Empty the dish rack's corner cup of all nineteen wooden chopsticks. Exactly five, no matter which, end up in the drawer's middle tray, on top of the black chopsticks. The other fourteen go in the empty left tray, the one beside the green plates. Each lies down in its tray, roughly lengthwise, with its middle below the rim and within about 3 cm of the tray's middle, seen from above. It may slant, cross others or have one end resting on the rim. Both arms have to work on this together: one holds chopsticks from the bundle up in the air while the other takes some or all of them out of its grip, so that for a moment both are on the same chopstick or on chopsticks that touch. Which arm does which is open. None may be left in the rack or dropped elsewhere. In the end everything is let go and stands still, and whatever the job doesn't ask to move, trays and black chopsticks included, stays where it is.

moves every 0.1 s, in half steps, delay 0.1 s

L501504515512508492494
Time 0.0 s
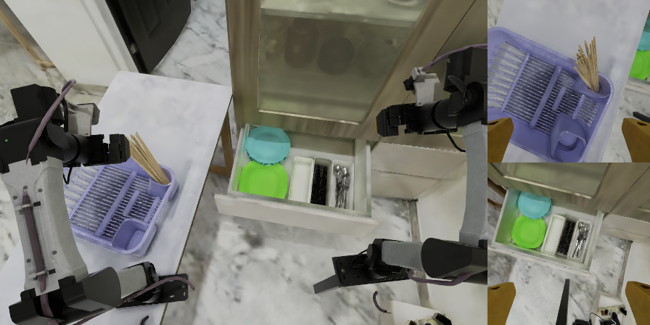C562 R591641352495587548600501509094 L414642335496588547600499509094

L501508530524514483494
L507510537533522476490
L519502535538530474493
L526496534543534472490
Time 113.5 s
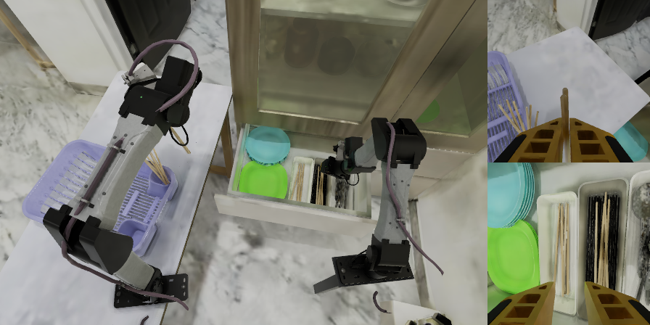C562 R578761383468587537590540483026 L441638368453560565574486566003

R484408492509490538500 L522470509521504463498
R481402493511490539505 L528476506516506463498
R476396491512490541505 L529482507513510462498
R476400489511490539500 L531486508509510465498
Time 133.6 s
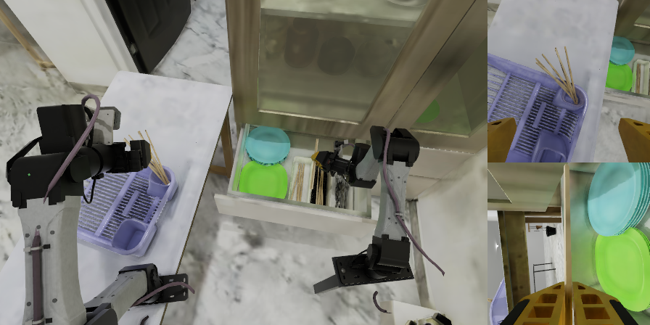C562 R563754390420531551531595490003 L425640337503576565600495501084

R491584518500502483498 L487522555521514474489
R487580523502500479498 L493524557522518472489
R484580524505500476498 L494526560520520471494
R484578524504500467498 L492530565521520467488
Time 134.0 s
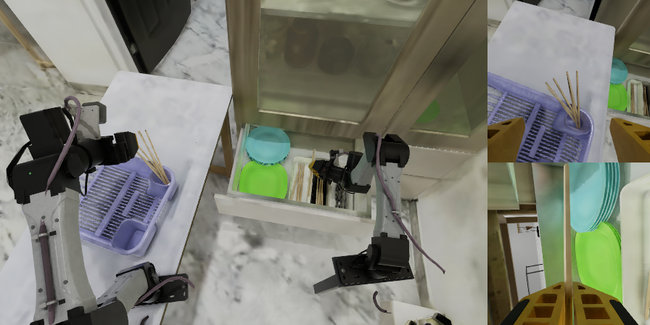C562 R562769389422539550537592487003 L419643346512566574599484498073

R486580520500500461498 L488530570523520464489
R490560526504500463498 L494526554519518469495
R495548530506498462498 L496528554517518466489
R497546529503500458498 L494524560523518464489
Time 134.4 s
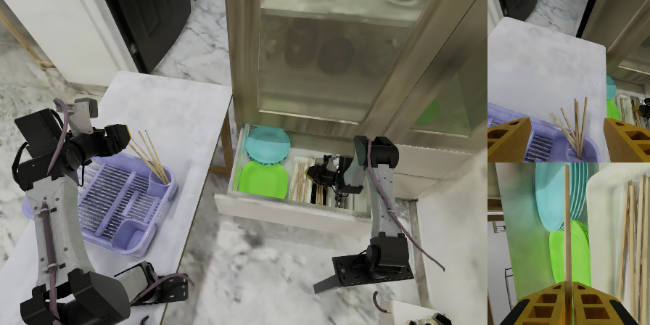C562 R560781388429553547551584483003 L414648357523553581596474490056

R496538526504500461498 L493526551517516466494
R495542524504500457498 L511552526509514467500
R496546522499500452498 L526562510508512473500
R498546523499500448498 L536570495502510477500
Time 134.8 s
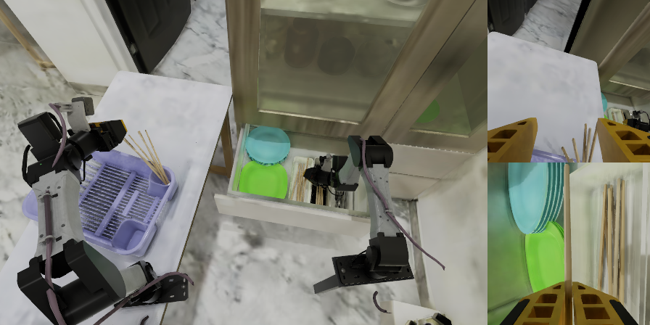C562 R560788388440567544567572481003 L412654364532540586592466482051

R499542525500500444498 L538570485496506481500
R500536528500500444498 L540560481496506488500
R502530529500500444498 L540546481501506492500
R506518530503502458498 L533524487502504494500
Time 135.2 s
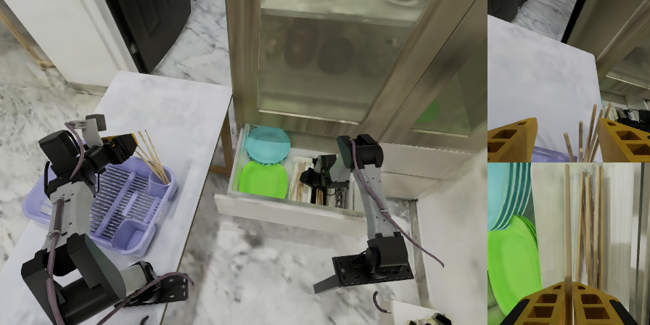C562 R559795387458582538583552480003 L416667361535541584590460482051

R507512533504502461498 L528520489
R508510529503502465498 L524518492
R503508527504502467498 L523522492
R499506525505500472498 L522520493
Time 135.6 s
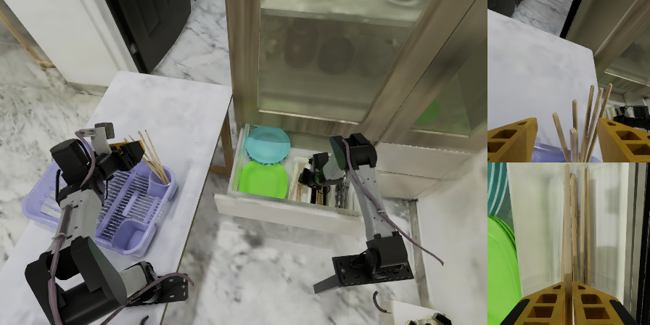C562 R559798387472589536591537480003 L419673359536540584590460481051

R498504523504502478498 L517508496
R500506522502502473498 L513500499
R500508522500502466498 L511492500
R497508525500500466498 L511492500
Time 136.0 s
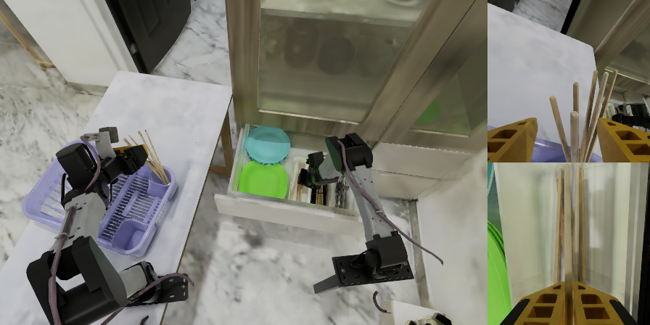C562 R560800387481592533594527479003 L420674359536541584589459482051

R497506525502500462498 L511492500
R501508524503500458498 L511492500
R503504525504502461498 L511492500
R503498525506502472498 L508494501
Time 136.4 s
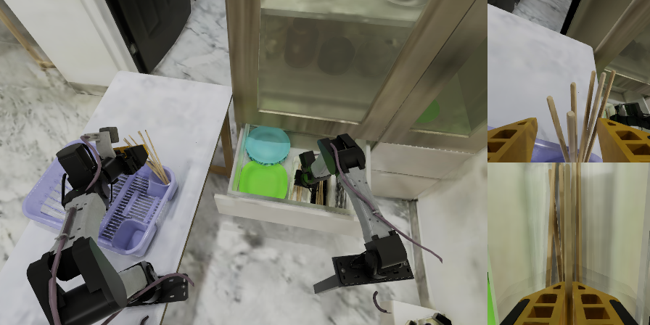C562 R560803387496596529597510480003 L420674359536540584589459482051

R503492527507502481498 L508496501
R501490526507502488498 L508496501
R497492525507502492498 L506496500
R496492522507502494498 L506496500
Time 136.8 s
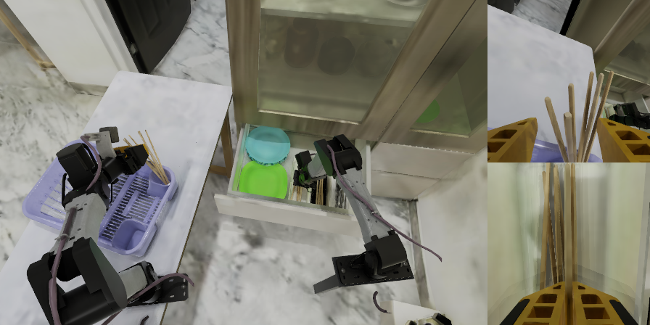C562 R561803387501595530598505480003 L420674359536540584589459482051

R495492519507502494498 L506496500
R494492521507500494498 L506496500
R494492521507500494498 L506496500
R494492521507500494498 L506496500
R494492521507502494498 L504496500
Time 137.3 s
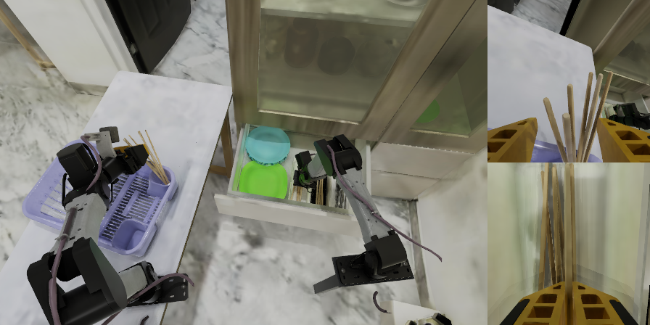C562 R561803387502595530598505480003 L420674359536540584589459481051

R494490521507502494498 L504496500
R493492517506500496498
R492492514
R492492514
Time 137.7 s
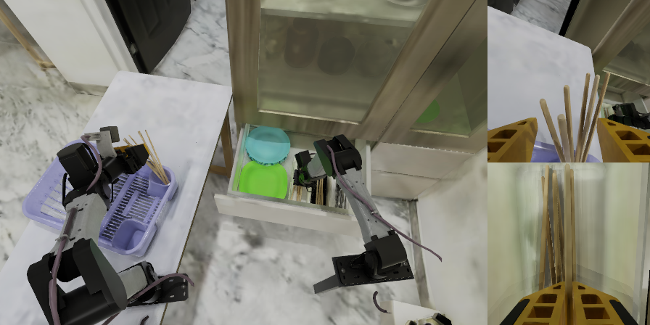C562 R561803388503595531598504480003 L421673359536540584589459481051

R492492514
R492492514
R492492514
R492492514
R496494511
R497496507
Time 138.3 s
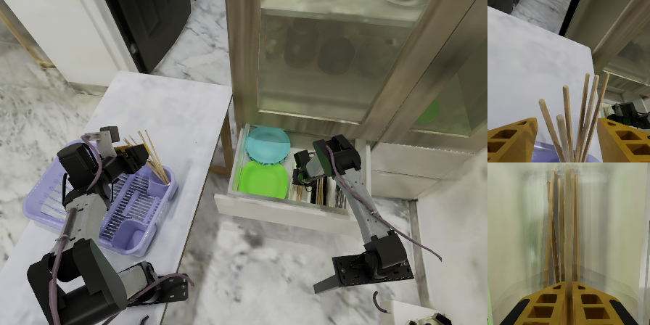C562 R560802389504595532598503480003 L421673359536540584589459481051

R500498504
hold
hold
hold
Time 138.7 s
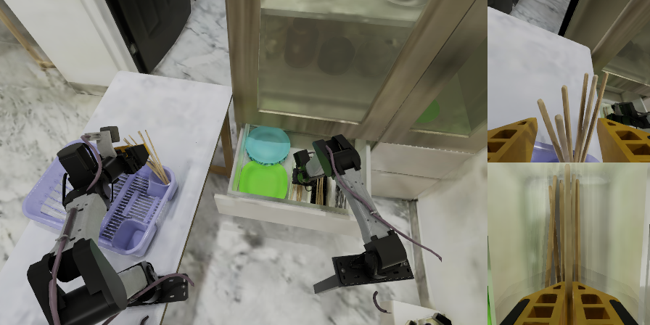C562 R560802390504595532598503480003 L421673359537539584589459481051

R499498502500502500514 L500500500500500500460
R500498500500502500510 L500500500500500500460
R500500500500502500506 L500500500500500500472
L500502500500500500489
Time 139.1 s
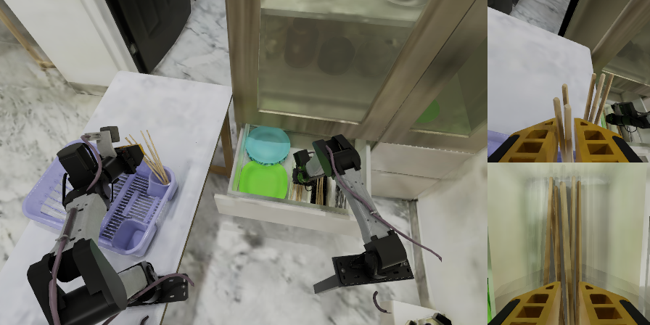C562 R560802390504594533598503480013 L421672359537539585589459480006

L500504500500500500495
L500508500498500499495
L500508500
R496484511501502503500 L495484507502500501496
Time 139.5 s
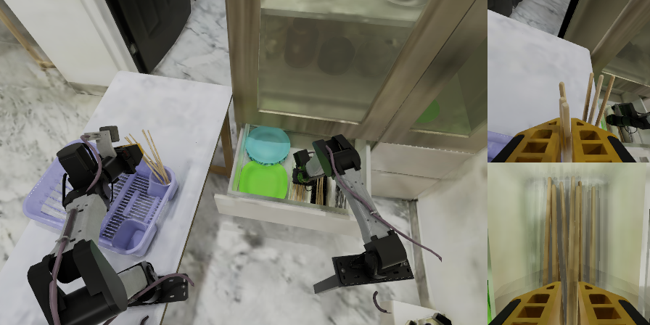C562 R560802390504594533598503480013 L421672359537538585589459480005

R491468524506502502500 L492460514505500504496
R492440525506502502500 L484426519505500504496
R492410527507502503500 L477392525507500505496
R492386525507502505500 L469370531510500506496
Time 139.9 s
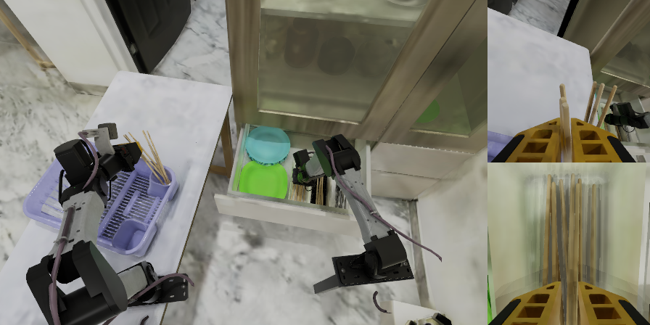C562 R560799389505595532598502480013 L420666360537540584589458481005

R492376527507502505500 L464366531512502507496
R492376516507500516500 L469374529505500498496
R491378501507498526500 L476388529497502486496
R493412497503498525500 L483428521496500488496
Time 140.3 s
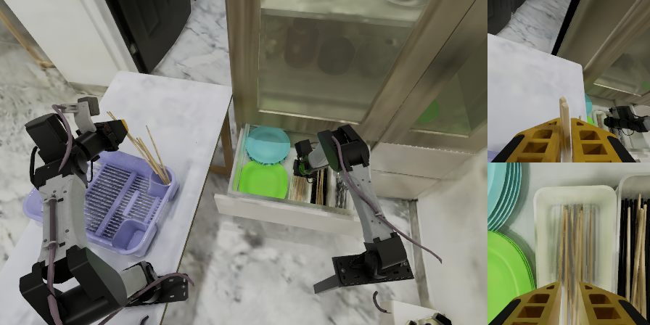C562 R558782391500594535598507481013 L418646364539538584588456479005

R497446503502498518500 L483462515500500494496
R502470505502500511500 L486488508
R505480498502500507500 L486494508
R506480500502500507500 L486492509
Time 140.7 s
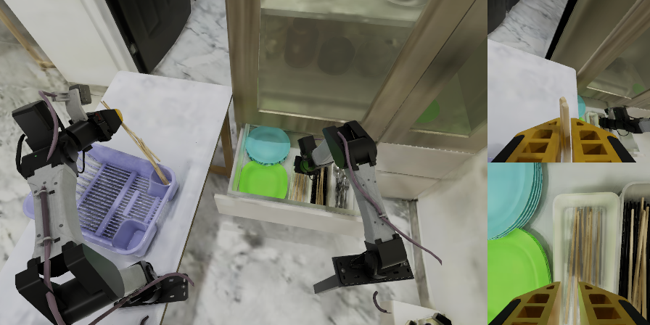C562 R557778391495594535598512482013 L418642365541537583586454478005

R505478504502502505500 L484492509
R507476505 L484492509
R507476505 L484492507
R507478505 L486492508
R507476505 L484492507
R507476505 L484492507
R507476505 L484492507
R507476505 L484492507
